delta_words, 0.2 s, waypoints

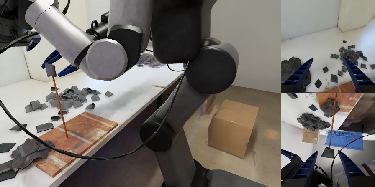R -243 118 461, -55 38 -74, 83 16 -53, 70. L -431 87 564, -58 57 58, 72 3 69, 102. Camera 352, 0 39 92, 100 0 0

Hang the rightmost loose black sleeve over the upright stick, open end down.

R right 19 up 30 away 19 close 1
